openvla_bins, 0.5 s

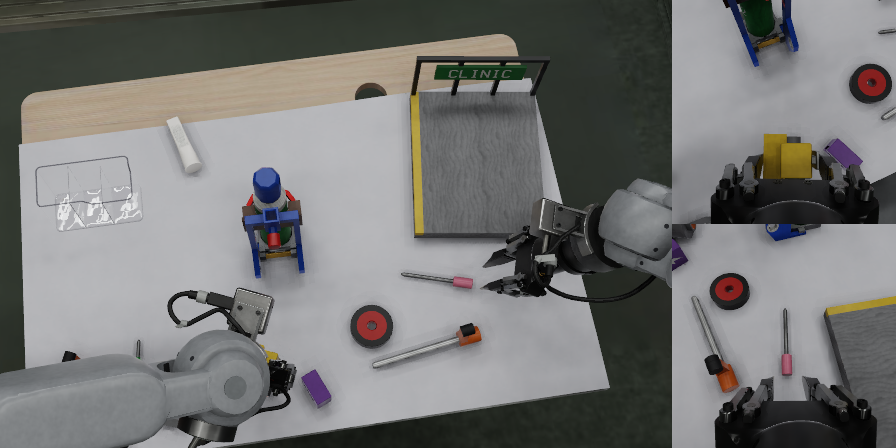R 210 73 1275, -45 25 86, 16 -92 35, 31. L -98 185 1198, 6 11 99, 96 25 -9, 57. Camera 1270, 0 -35 -94

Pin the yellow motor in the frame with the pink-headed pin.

121 132 142 128 128 128 89 128 128 128 128 129 128 46
